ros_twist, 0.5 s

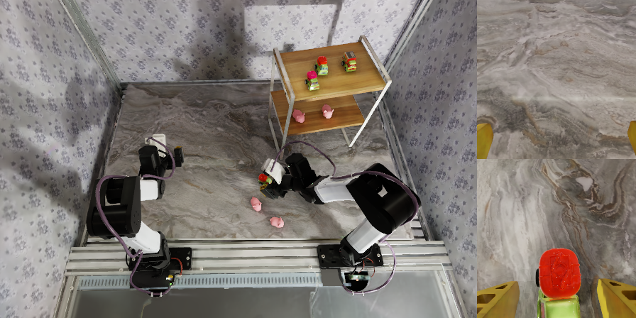R 263 -53 18, 36 67 -65, 88 -48 -1, 57. L 381 325 61, 87 4 -49, 4 -100 -2, 93. Camera -149 33 951, 48 1 -88, -1 -100 -2

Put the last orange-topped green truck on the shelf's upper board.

right_twist: {linear: {x: -0.001, y: -0.004, z: 0.016}, angular: {x: 0.00, y: 0.00, z: 0.00}}
right_gripper: {position: 0.000}
left_twist: {linear: {x: 0.000, y: 0.000, z: 0.000}, angular: {x: 0.00, y: 0.00, z: 0.00}}
left_gripper: {position: 0.093}
